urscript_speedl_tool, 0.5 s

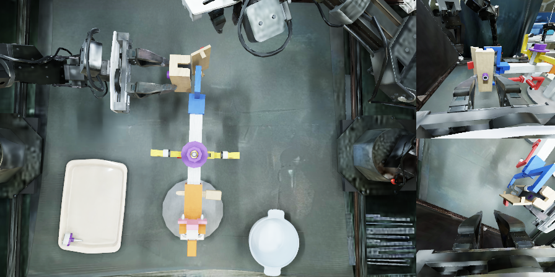R 59 478 243, 8 98 -16, -89 0 -46, 27. L -46 527 159, 100 -2 -3, -3 -1 -100, 37. Camera 699, 5 100 7, 100 -5 0

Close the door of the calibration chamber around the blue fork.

speedl(in_tool([0.000, 0.000, 0.000, 0.00, 0.00, 0.00]), a=5) # right
rq_move(152) # right
speedl(in_tool([0.001, -0.001, 0.001, 0.00, 0.00, 0.00]), a=5) # left
rq_move(255) # left
